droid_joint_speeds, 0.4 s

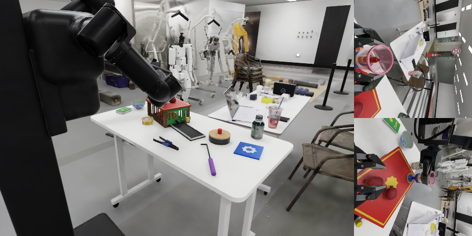R joints -42 -12 60 -93 -64 42 -39, 523 127 209, 70 44 -56, 54 -84 0, 38. L joints -61 45 -81 -64 72 0 -10, 699 233 231, 81 -48 -34, -51 -86 1, 60. Camera -326 -869 542, 66 66 -36, 70 -71 0

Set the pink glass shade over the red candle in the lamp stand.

[0.00, 0.00, 0.00, 0.00, 0.00, 0.00, 0.00, 0.64, 0.01, 0.00, 0.01, 0.01, -0.01, -0.02, -0.01, 0.28]
